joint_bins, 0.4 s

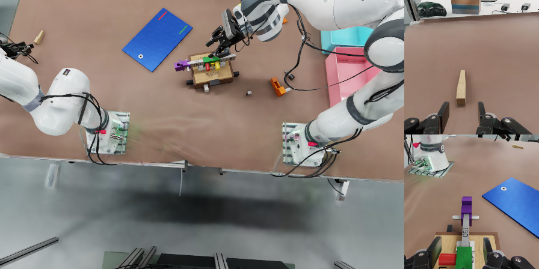R joints 19 11 28 -128 76 142 -121, 346 6 202, -19 76 -62, 97 25 0, 57. L joints 77 35 -13 -114 -75 133 140, 417 1007 58, 81 -16 -56, -20 -98 0, 40. Camera -246 9 1035, 22 1 -98, 6 -100 0

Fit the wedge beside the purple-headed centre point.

128 128 128 128 128 128 128 169 128 128 128 128 128 128 128 123
